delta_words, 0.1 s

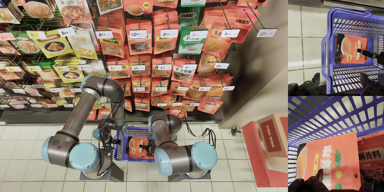R -36 1772 415, -49 82 31, 83 54 -13, 78. L -277 1517 382, 29 96 -1, 96 -29 -4, 88. Camera 1857, -1 87 50, 100 2 0

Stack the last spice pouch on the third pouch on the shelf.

R left 2 up 6 away 1 tipaway 0 close 3 L right 0
